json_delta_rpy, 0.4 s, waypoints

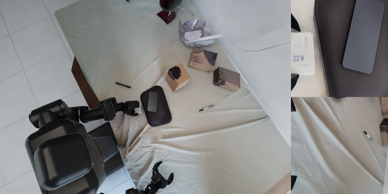R 370 -327 143, 79 21 -57, 26 -97 0, 94. L 373 135 71, 46 -19 -87, -39 -92 -1, 68. Camera 343 -63 1263, 12 20 -97, 87 -49 0

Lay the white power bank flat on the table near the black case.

{"left": {"position": {"x": -13.9, "y": 1.2, "z": -29.9}, "rotation": {"roll": -0.1, "pitch": 0.3, "yaw": 6.8}, "grip": 0.58}}
